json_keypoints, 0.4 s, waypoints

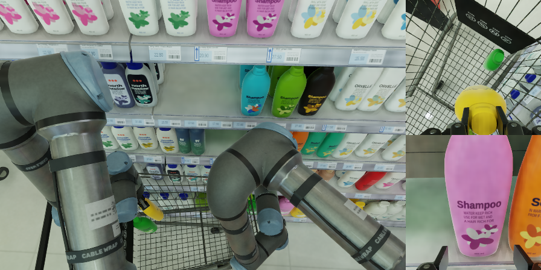R 576 -175 -244, 93 -1 -38, -1 -100 -1, 76. L 389 277 -288, -7 -2 -100, 73 68 -7, 33. Camera 72 1 749, 52 5 -85, 5 -100 -2
{"right": {"points": [465.1, -174.2, -198.3, 576.7, -127.2, -243.3, 575.8, -222.7, -244.0]}, "left": {"points": [396.9, 279.5, -167.8, 408.2, 294.5, -289.3, 369.3, 258.7, -285.8]}}

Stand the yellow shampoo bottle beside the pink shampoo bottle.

{"right": {"points": [465.3, -174.1, -198.0, 576.8, -127.0, -243.1, 575.9, -222.7, -243.7]}, "left": {"points": [433.7, 250.1, -25.0, 446.1, 260.4, -144.3, 426.2, 258.9, -144.9]}}
